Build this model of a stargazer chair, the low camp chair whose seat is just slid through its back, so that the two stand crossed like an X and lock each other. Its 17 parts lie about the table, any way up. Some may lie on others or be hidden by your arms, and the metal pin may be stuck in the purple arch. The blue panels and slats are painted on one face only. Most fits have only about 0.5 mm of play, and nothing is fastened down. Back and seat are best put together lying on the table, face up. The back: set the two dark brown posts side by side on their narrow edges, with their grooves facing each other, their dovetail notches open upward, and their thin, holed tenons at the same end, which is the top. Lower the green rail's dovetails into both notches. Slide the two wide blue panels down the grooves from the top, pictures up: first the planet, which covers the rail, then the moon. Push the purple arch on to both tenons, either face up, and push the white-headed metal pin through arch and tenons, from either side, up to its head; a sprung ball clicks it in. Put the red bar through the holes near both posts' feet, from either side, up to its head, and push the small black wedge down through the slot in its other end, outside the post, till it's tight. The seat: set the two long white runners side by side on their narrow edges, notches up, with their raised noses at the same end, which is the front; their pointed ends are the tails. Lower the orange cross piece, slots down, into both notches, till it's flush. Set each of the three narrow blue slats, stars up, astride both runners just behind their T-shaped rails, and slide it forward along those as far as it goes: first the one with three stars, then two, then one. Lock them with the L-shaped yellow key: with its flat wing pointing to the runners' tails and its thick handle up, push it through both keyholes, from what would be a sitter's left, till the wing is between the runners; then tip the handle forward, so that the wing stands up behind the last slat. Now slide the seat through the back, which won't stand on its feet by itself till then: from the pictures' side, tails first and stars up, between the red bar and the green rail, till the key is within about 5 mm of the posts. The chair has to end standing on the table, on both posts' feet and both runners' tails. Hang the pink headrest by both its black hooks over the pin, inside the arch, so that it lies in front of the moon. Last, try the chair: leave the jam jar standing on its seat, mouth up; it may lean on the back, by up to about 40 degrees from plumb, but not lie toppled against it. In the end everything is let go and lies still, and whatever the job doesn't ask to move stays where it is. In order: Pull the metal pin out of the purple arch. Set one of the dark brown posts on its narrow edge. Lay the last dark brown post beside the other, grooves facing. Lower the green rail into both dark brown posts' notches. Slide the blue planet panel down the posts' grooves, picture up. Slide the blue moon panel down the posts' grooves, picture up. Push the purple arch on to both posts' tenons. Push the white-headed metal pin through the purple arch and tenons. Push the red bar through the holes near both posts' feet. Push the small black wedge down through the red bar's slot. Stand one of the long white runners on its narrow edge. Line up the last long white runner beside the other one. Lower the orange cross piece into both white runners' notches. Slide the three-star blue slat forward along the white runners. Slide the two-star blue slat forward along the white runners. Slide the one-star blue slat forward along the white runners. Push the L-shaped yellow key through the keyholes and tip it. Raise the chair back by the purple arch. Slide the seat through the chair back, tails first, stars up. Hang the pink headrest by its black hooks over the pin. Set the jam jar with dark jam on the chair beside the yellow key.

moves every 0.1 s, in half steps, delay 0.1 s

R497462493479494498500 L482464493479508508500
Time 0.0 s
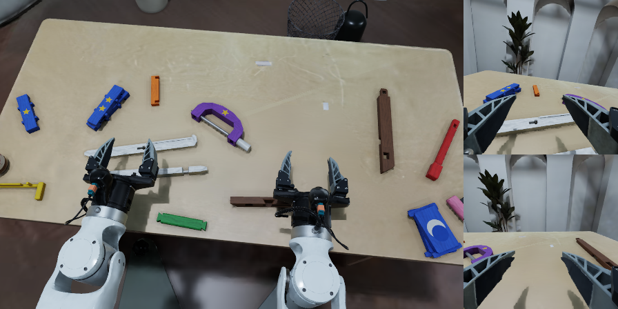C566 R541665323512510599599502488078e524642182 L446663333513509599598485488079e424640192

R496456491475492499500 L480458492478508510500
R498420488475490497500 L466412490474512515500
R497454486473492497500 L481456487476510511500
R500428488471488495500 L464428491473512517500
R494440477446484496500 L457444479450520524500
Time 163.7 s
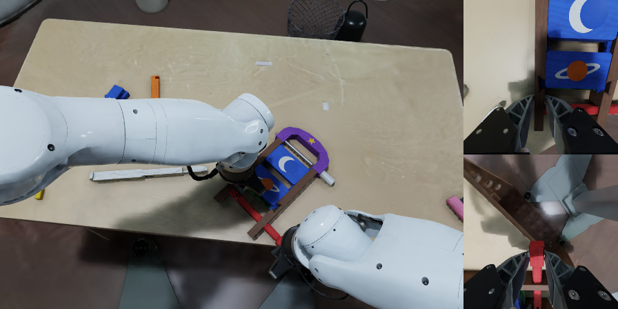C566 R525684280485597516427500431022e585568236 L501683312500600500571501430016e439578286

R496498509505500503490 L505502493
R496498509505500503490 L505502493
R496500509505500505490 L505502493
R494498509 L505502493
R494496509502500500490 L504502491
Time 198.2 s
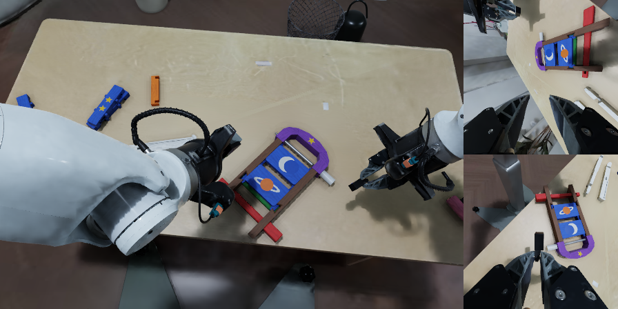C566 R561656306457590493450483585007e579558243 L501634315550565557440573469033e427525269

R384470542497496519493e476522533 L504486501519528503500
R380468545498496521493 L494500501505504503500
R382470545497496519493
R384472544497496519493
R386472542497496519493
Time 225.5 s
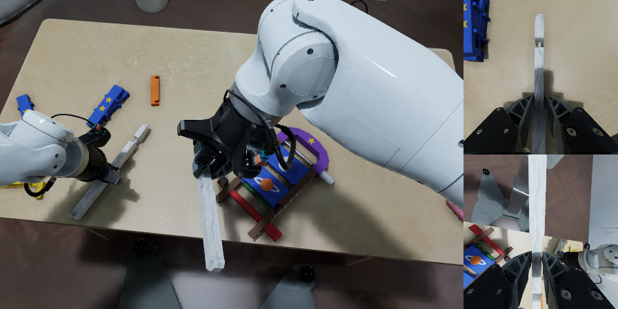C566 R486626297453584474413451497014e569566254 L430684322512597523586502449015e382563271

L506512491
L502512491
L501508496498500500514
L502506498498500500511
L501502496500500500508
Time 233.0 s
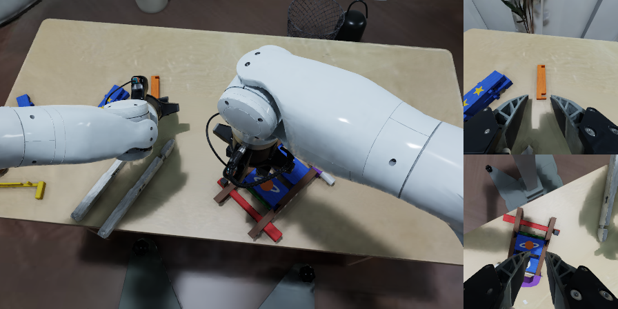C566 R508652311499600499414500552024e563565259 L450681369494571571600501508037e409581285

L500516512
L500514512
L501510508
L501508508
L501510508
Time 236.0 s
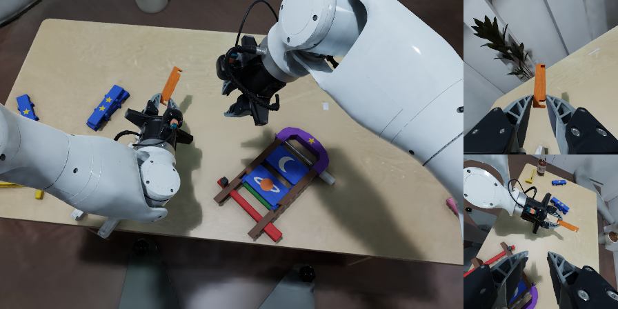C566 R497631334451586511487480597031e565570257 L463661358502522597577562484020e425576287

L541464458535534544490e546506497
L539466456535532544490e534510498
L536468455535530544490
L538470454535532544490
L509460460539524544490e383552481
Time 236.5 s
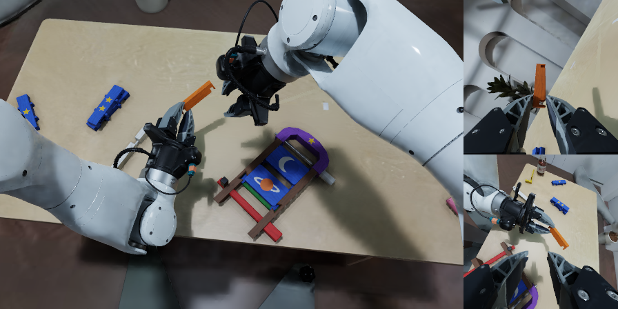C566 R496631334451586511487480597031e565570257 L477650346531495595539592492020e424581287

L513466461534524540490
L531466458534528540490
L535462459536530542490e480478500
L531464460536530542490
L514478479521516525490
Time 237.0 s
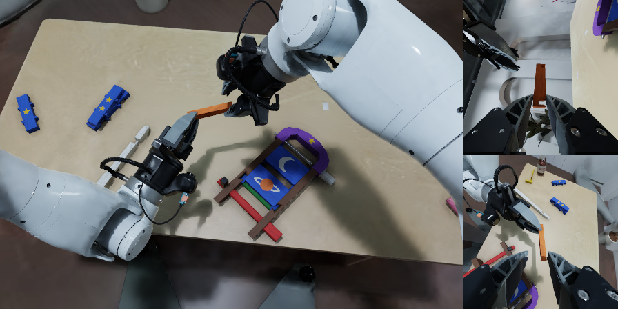C566 R497631334451586511487480597031e565570257 L483641336556483581506599516020e411583285

L503492495505506507490e492492500
Le489502498
hold
hold
hold
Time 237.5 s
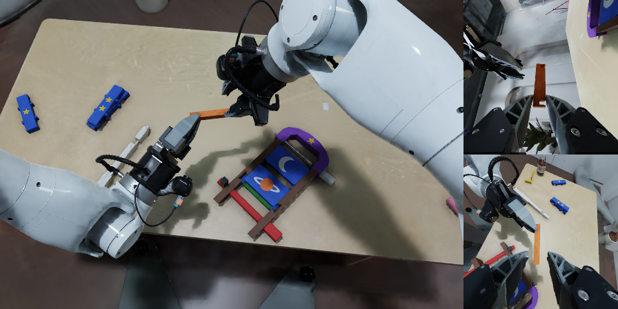C566 R497631334451586511487480597031e565570258 L484640334561483577500598521020e410580285

R490516500500500502500
R480530500501500504500
R477534496
R483522495
R487518498498498502500
R490518500
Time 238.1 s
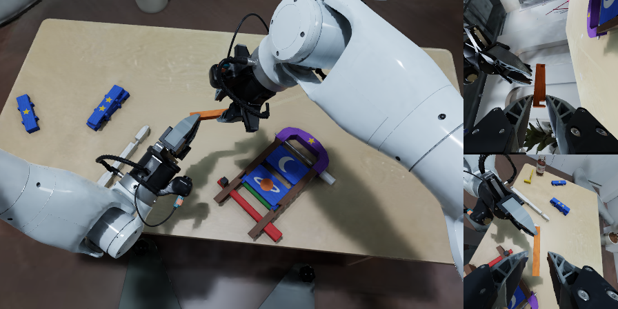C566 R492637334449585512487479597031e564573258 L484639334561483577500598522020e410580285

R490518500
R492514500
R494514499
R494514501
R492514500
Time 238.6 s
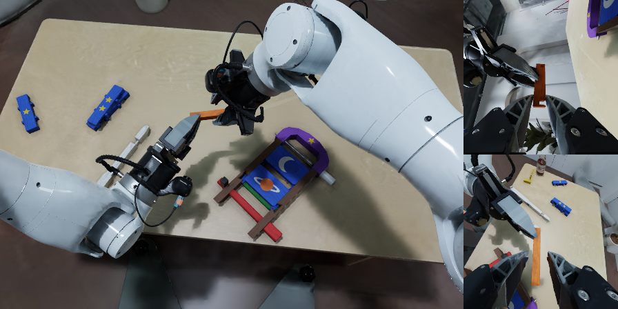C566 R491640334448585511488479597031e563575259 L484639334561483577500598522020e410580285

R492514500
R496510501500500500468
R500506500500500500468
R500502498500500500483
R500502500500500500489
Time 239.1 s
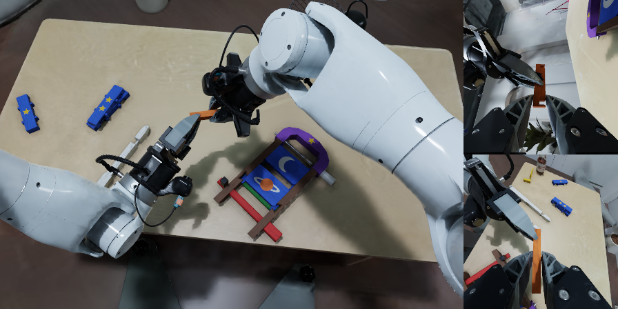C566 R489641334448585512488479597011e562576260 L484640334561483577500598522020e410580285

R500502500500500500489
R500502500500500500489
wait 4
L500498500500500500517
L500498500500500500517
L500498502500500500513
hold
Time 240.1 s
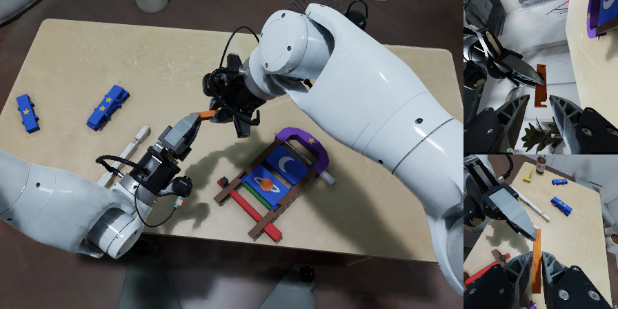C566 R490642335448585512488479597011e562576260 L484639334561483577500598521035e410580285

hold
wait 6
L484506481
L470510461
L462516450e443526478
L462516450e434530474
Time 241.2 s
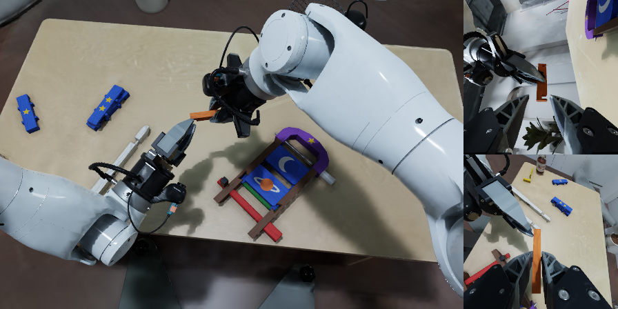C566 R490642334448585512488479597011e561577260 L480640328562482576500597523035e404579283

R460532501494518501490 L421512480478488502500
R419564503488536502490 L394508502458484506500
R399582493484538503490 L381496514454482507500e389410438
R401580494485540505490 L383492514454482507500e389408419
R402580498485542505490 L379488517456480504500
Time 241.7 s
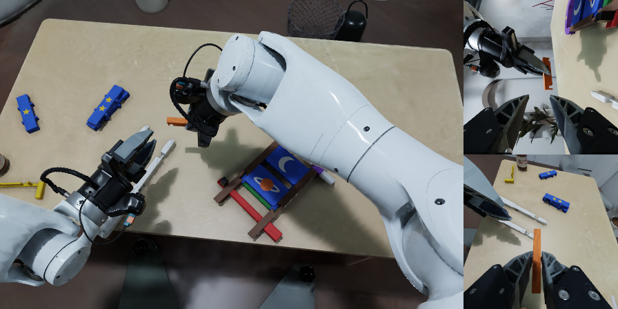C566 R472655336451585520517487598011e551586263 L455645327552514584494599487035e384567271

R402582496485542505490 L383484516458482504500
R404580498485540505490 L383484518458482506500
R408580497485540505490 L382484520458482506500
R444568496491526504490 L382482522459482508500
R476556492494510503490 L380482523459482510500
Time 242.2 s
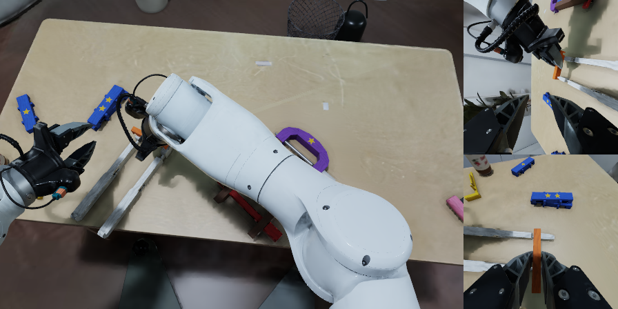C566 R449674335455586525548499587011e532601264 L425646329538554575495583444035e373545253

R500532502 L428482520481490506500
R500512500 L476484513
R502504502
hold
hold
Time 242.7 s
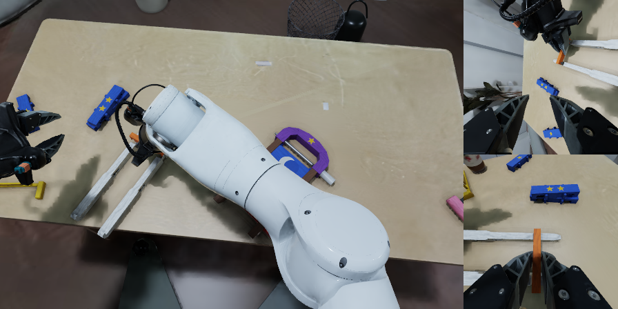C566 R449678336456586526551500586011e528604263 L416644331533561572495577437035e375536249

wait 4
R500504498496502499490
R497506496494502499490
R498506498
R502506502
R500508500
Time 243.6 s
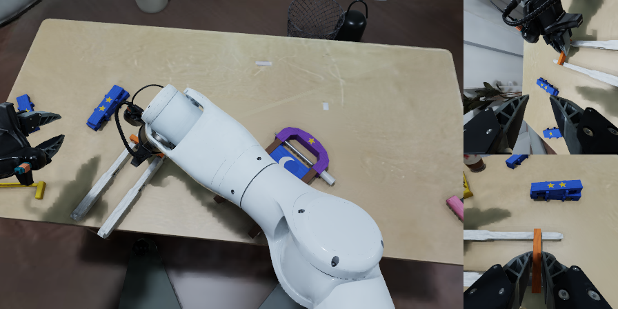C566 R449680336456587524551502586011e526604263 L416644331533561572495577437035e375536249

R500510500
R500510498
R502510500
R500510500
R500508500e499492504
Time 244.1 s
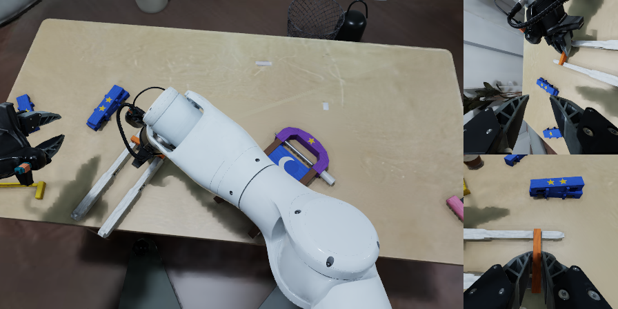C566 R449682336456587524551502586011e526604263 L416644331533561572495577437035e375536249

R500508500e499490504
R505506503
R502506502
R502508502
R500510500
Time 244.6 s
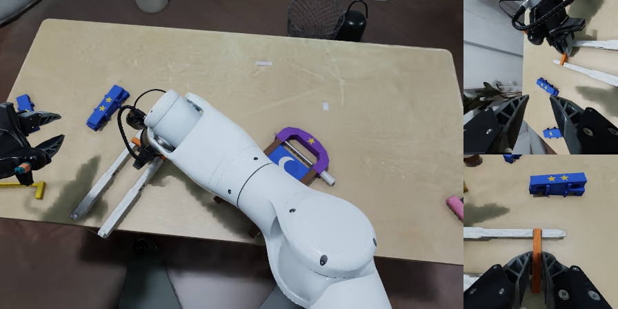C566 R449684336456587524551502586011e525603264 L416644331533561572495577437035e375536249

R502510500
R500506500
hold
hold
hold
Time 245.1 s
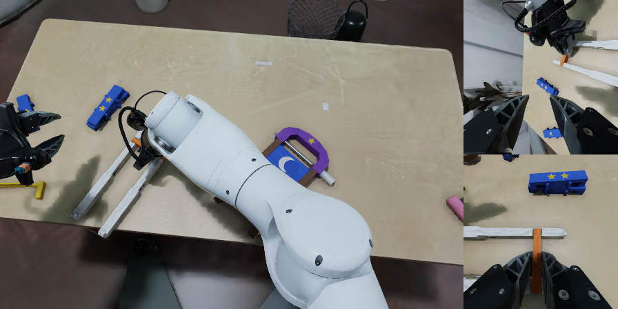C566 R449684336456587524551502586011e524604263 L416644331533561572495577437035e375536249

hold
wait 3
R502502498500500500514
R502502498500500500511
R502502500500500500507
R498496502
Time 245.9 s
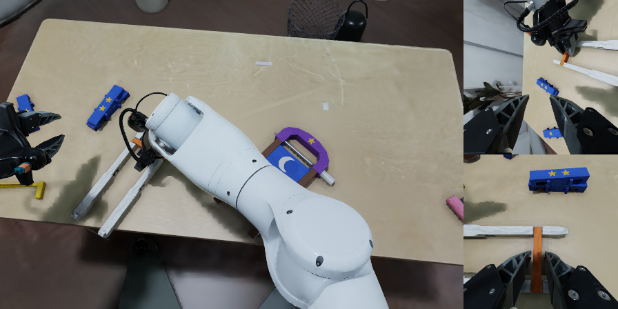C566 R449685335456587524551502586021e526604263 L416644331533561572495577437035e375537250

R498496502
R498496502
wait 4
R507482495 L500518522484478493510
R516464489 L502536542468458484510
R522456490 L512536553465454478505
R519456490 L510540553465452478500
R511444494 L510540555466452480500
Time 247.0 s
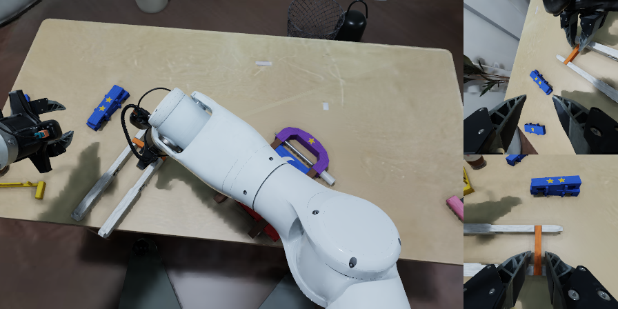C566 R453677333456587524551502586021e532601264 L416652340518575564529558424044e377542256

R504432499 L510542553464454480500
R498426502 L510542553466454480500
R500426502e517458513 L506542554466452480500
R501456504e510462512 L506544552464452480500
R507488505 L506542556466452482500
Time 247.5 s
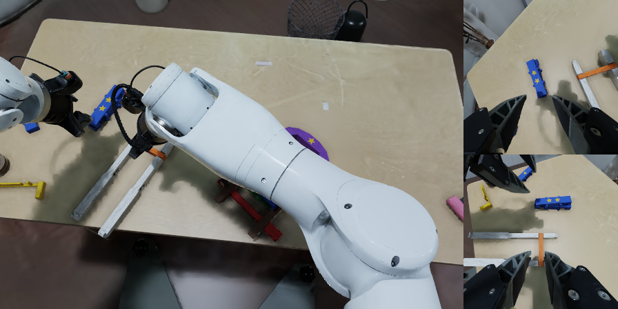C566 R452661333455586524551503586021e538596265 L417662352510591541571522433044e387552271

R506506499 L506544556466452482500
R504504499 L506546554466452480500
R502504500e501484504 L502528534482472489500
R502504500e501484504 L499514514496492499500
R507502505
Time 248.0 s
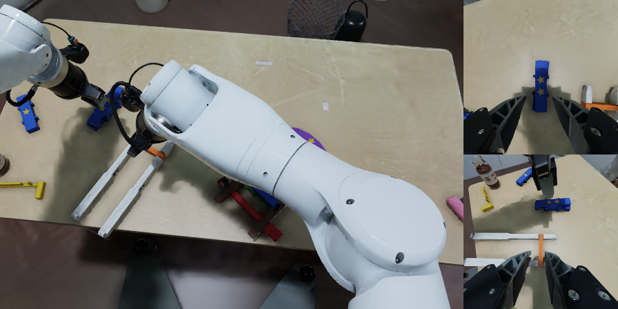C566 R453661333456587524551502586021e538593266 L418670361511597523590500456044e399564281

hold
hold
hold
hold
hold
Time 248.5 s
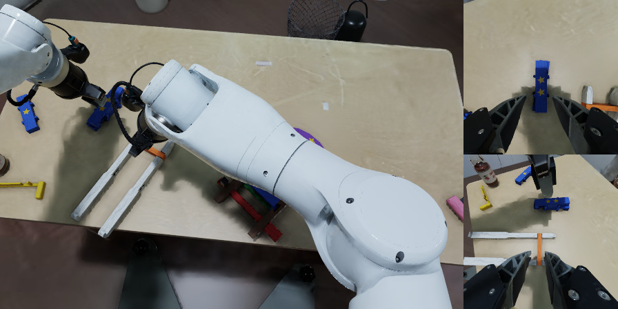C566 R453661333456587524551502586021e538592266 L418670362511597523590500456044e400565282

hold
hold
L503518504502502502500
L506534509
L507540507
L503524504
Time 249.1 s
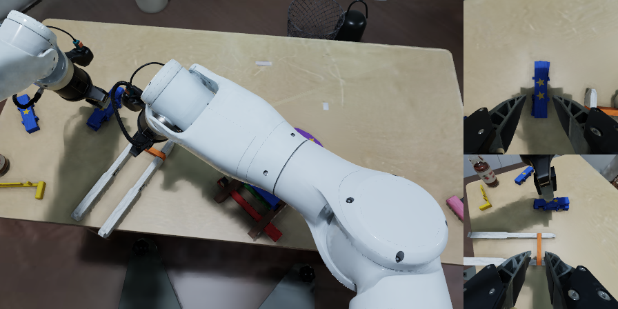C566 R453661333456587524551502586021e538592266 L420675363511597524589501455044e402568283

L503518504
L501518506
L503520504
L500512502
L501510504
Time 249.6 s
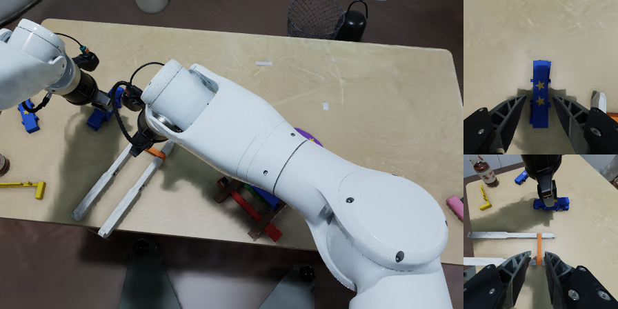C566 R453661333456587524551502586021e538592266 L420679364511597523589501455044e404572284

L501512504
L501516504
L501514504
L500508502500500502460
L500502500500500502460
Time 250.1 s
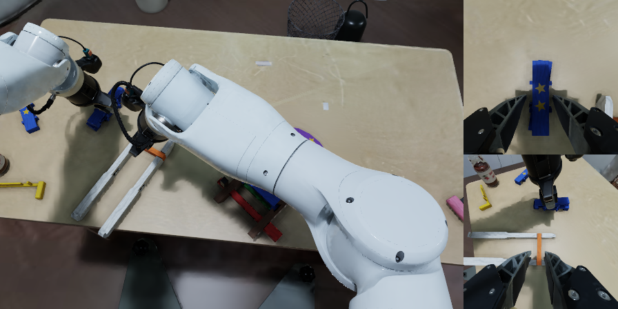C566 R453661333456587524551502586021e538592266 L420682365511597524590501455030e406575284

L500500500500500502471
L502500500500500500474
L502500500500500500474
L502500500500500500474
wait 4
L500484500
L500466500
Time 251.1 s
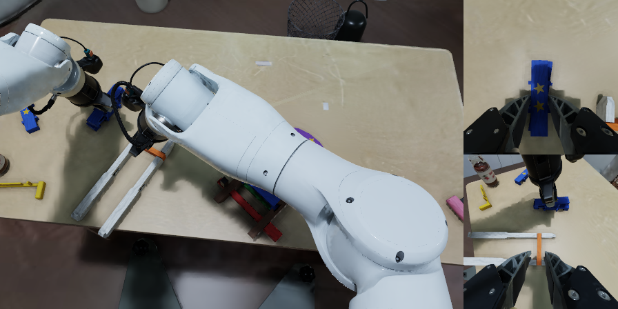C566 R453661333456587524551502586021e538592266 L421681364510597523589501455027e405574284

L495452505
L495452505
L465478500
L438502495
L425516492
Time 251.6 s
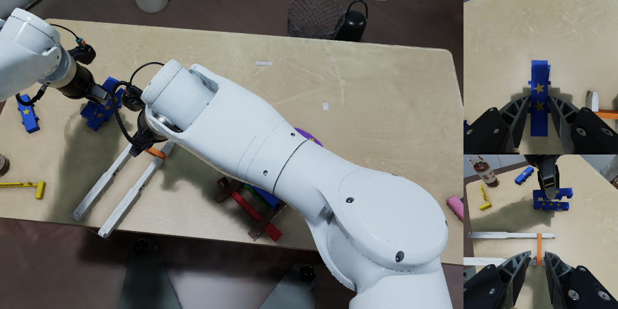C566 R453661333456587524551502586021e538592266 L418674364511597524589501455027e402569283

L433520492
L444520494
L452520495
L460516495500500500490
L465512496
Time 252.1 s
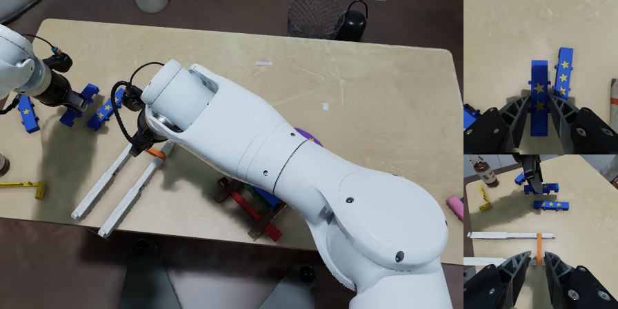C566 R453661333456587524551502586021e538592266 L405679362512597524589500455027e398572281

L473508499
L484510499
L486514499
L486514499
L488514500
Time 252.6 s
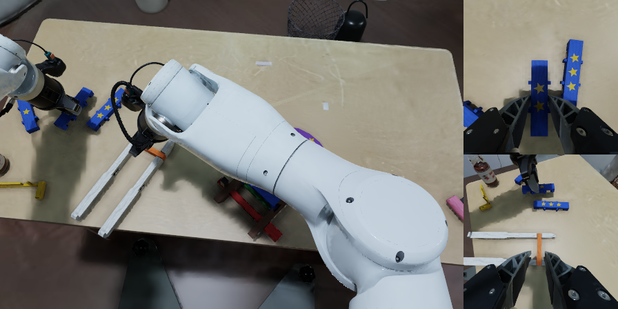C566 R453661333456587524551502586021e538592266 L401682362511597523589500455027e397575281

L490514500
L492512500
L494506501
L496502503
hold
